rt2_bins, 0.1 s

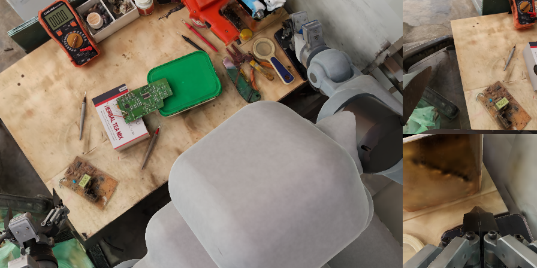R 328 -449 9, 67 -21 -71, -31 -95 0, 0. L 301 334 259, 79 -21 -58, -24 -97 2, 101. Camera 52 57 1368, 12 -9 -99, -61 -79 0

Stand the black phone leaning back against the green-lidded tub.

0 122 129 129 128 128 128 255 128 128 128 128 128 128 0
